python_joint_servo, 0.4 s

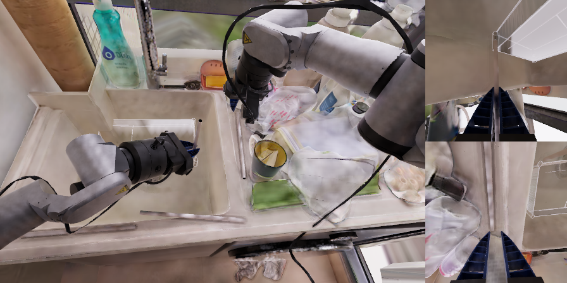R joints -82 -37 70 -51 102 -71 -51, 550 -173 26, 16 -1 -99, 9 100 1, 21. L joints -30 37 -48 -102 -141 -31 95, 422 -33 -4, 49 -66 -56, 83 55 7, 9. Camera 115 7 507, 53 -15 -83, -10 -99 12
right.servo_j([-1.431, -0.653, 1.226, -0.898, 1.779, -1.238, -0.895])
right.gripper.move(0.021)
left.servo_j([-0.522, 0.654, -0.839, -1.781, -2.464, -0.547, 1.661])
left.gripper.move(0.009)

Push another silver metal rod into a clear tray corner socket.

left.servo_j([-0.500, 0.693, -0.837, -1.806, -2.427, -0.469, 1.683])
left.gripper.move(0.000)
